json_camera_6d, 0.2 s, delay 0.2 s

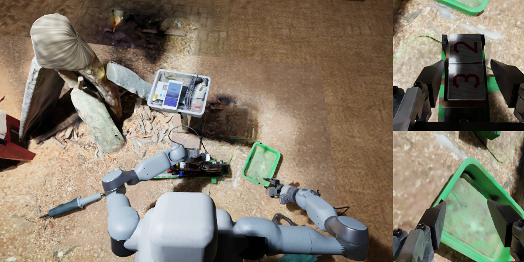R 422 320 1391, -42 -7 90, -16 -97 -15, 49. L 104 208 1424, 70 28 65, 3 90 -43, 52. Camera 1568, 0 -40 -92
{"right": {"position": [0.422, 0.320, 1.391], "rotation": [-0.893, 0.210, -0.398, -0.161, -0.975, -0.154], "gripper": 0.049}, "left": {"position": [0.104, 0.208, 1.424], "rotation": [0.709, -0.319, -0.629, 0.028, 0.904, -0.427], "gripper": 0.052}}

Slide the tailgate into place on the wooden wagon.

{"right": {"position": [0.473, 0.323, 1.410], "rotation": [-0.916, 0.265, -0.302, -0.254, -0.964, -0.077], "gripper": 0.048}, "left": {"position": [0.104, 0.209, 1.424], "rotation": [0.707, -0.319, -0.631, 0.027, 0.904, -0.426], "gripper": 0.052}}
